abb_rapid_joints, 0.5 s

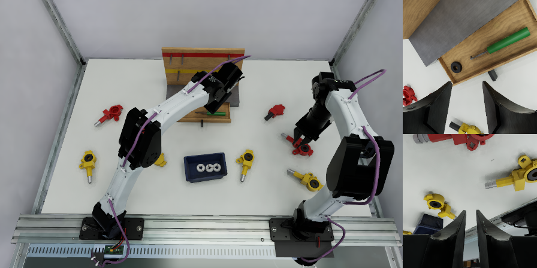R joints -6 94 77 -74 -1 42, 261 -307 125, -1 1 -100, -75 -67 0, 14. L joints -43 130 122 -54 -27 3, 427 9 122, 60 5 -80, -51 -75 -43, 44. Camera -174 16 938, 50 0 -87, 1 -100 0
T_ROB_R: MoveAbsJ [-6.1,93.8,76.7,-73.6,-0.8,42.1], vmax, fine, tool0;
T_ROB_R: g_MoveTo 13.7;
T_ROB_L: MoveAbsJ [-43.5,130.4,121.9,-54.5,-26.7,3.5], vmax, fine, tool0;
T_ROB_L: g_MoveTo 43.9;

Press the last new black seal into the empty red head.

T_ROB_R: g_MoveTo 12.8;
T_ROB_L: MoveAbsJ [-41.3,127.7,116.0,-51.7,-35.4,-22.6], vmax, fine, tool0;
T_ROB_L: g_MoveTo 44.1;
